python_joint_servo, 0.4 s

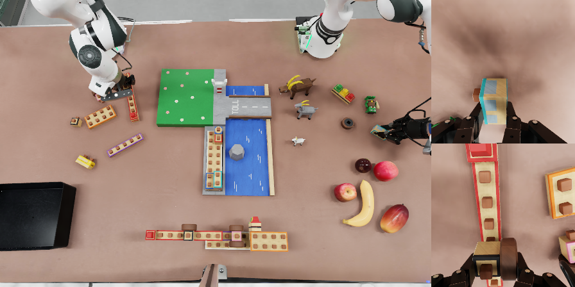R joints 47 -8 -20 -164 2 141 11, 240 -387 58, -26 -8 -96, 27 -96 0, 52. L joints -5 38 37 -109 -35 106 -3, 448 720 31, -30 -41 -86, 81 -59 0, 32. Camera 855 34 1047, -33 -1 -94, 0 100 -2
right.servo_j([0.813, -0.133, -0.354, -2.859, 0.029, 2.469, 0.188])
right.gripper.move(0.052)
left.servo_j([-0.090, 0.668, 0.639, -1.897, -0.605, 1.853, -0.045])
left.gripper.move(0.032)

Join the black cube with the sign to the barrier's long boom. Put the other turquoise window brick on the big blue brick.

right.servo_j([0.817, -0.118, -0.354, -2.864, 0.034, 2.502, 0.186])
right.gripper.move(0.012)
left.gripper.move(0.000)
